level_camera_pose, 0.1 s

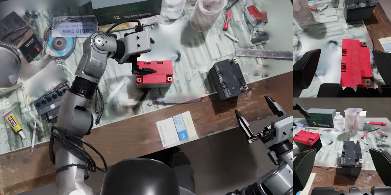R 275 668 91, -40 25 88, 92 7 40, 82. L 18 710 237, 80 61 4, 5 -1 -100, 81. Camera 861, 0 99 17, 100 0 0
R569667273460525588592507540082 L504678309580561504505499400081

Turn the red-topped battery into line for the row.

L503679308577564503505499400082
